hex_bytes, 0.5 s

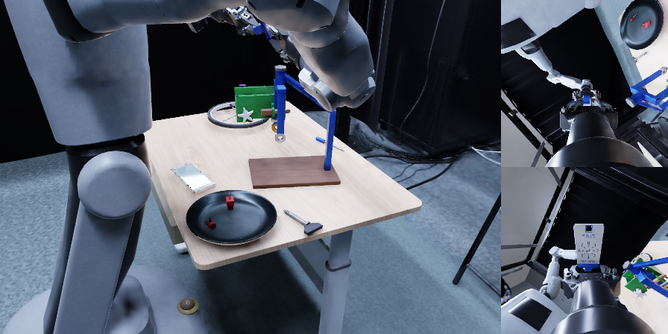R 32 209 996, -46 -10 88, 42 85 32, 71. L 15 210 1007, 47 9 -88, 42 85 31, 20. Camera 628, 0 49 87, 100 1 0

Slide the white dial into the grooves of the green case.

8047F580180A8058067AA80280A7F78047F67F5AD8
